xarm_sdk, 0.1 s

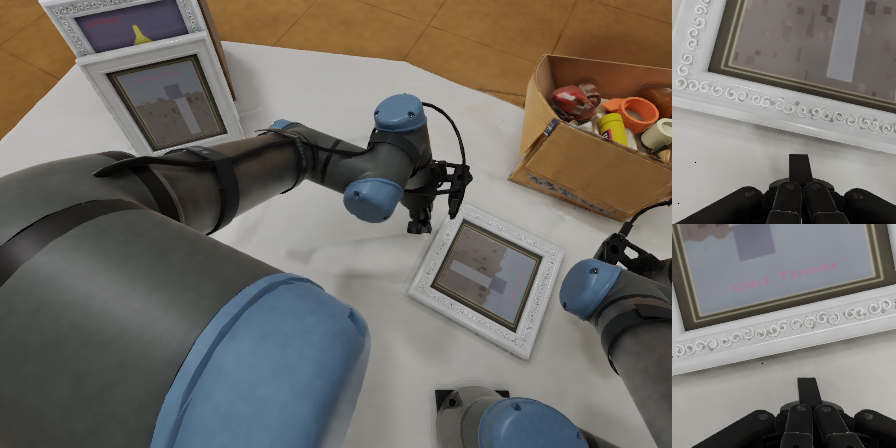R 223 -456 64, 8 15 -99, 74 -67 -4, 0. L 385 -184 59, -19 -32 -93, -94 32 8, 0. Camera 72 0 745, 43 2 -91, 1 -100 -1
right.set_servo_cartesian([223.1, -456.2, 63.7, -177.9, -9.5, 47.8])
right.set_gripper_position(0)
left.set_servo_cartesian([384.8, -183.8, 59.0, 174.9, -21.6, -107.1])
left.set_gripper_position(2)

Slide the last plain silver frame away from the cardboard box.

right.set_servo_cartesian([223.1, -456.3, 61.2, -177.9, -9.6, 47.7])
left.set_servo_cartesian([384.3, -183.5, 56.3, 174.8, -21.6, -107.1])
left.set_gripper_position(1)
